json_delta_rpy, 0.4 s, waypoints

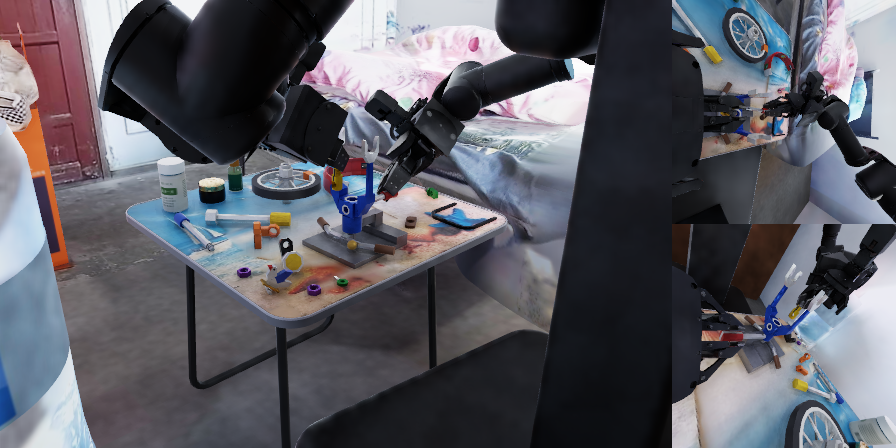R 364 -104 74, -26 86 -44, 78 -9 -62, 16. L 346 40 167, 5 -82 -57, -100 -6 0, 12. Camera -349 657 461, 69 -61 -40, -66 -75 0

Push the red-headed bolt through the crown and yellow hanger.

{"right": {"position": {"x": -1.8, "y": 5.8, "z": 3.4}, "rotation": {"roll": 1.1, "pitch": 2.6, "yaw": 2.7}, "grip": 0.00}, "left": {"position": {"x": -3.8, "y": -11.6, "z": -6.3}, "rotation": {"roll": -0.1, "pitch": 0.2, "yaw": -0.3}, "grip": 0.00}}
